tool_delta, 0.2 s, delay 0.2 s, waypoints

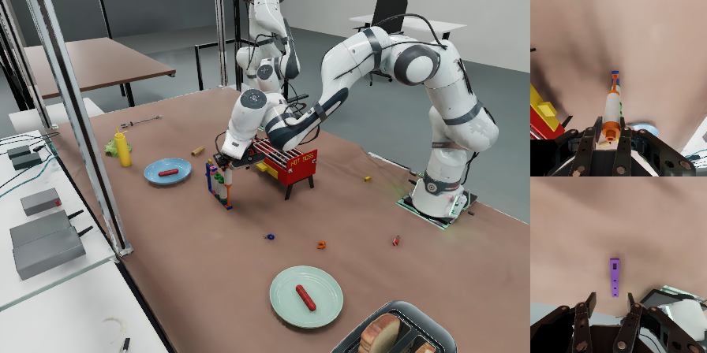R 81 696 1536, 24 87 44, -88 0 48, 53. L -133 621 1014, -29 87 41, -84 -2 -55, 28. Camera 806, 0 55 84, 100 0 0

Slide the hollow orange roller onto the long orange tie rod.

R500500500499501500499 L523506545500501499472
